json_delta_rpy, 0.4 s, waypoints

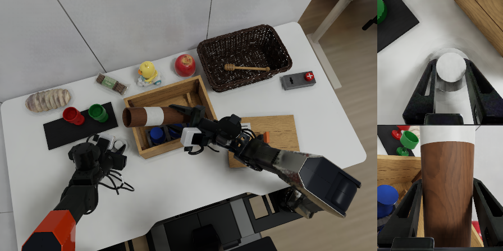R 353 -12 195, 67 73 -13, 64 -48 61, 50. L 362 180 32, 57 -42 -71, -59 -81 0, 28. Camera 132 9 855, 26 -9 -96, -31 -95 0

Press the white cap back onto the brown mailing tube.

{"right": {"position": {"x": 0.0, "y": 0.0, "z": -0.1}, "grip": 0.08}, "left": {"position": {"x": 5.4, "y": -15.4, "z": 141.4}, "rotation": {"roll": -21.7, "pitch": 7.3, "yaw": 13.8}, "grip": 0.00}}
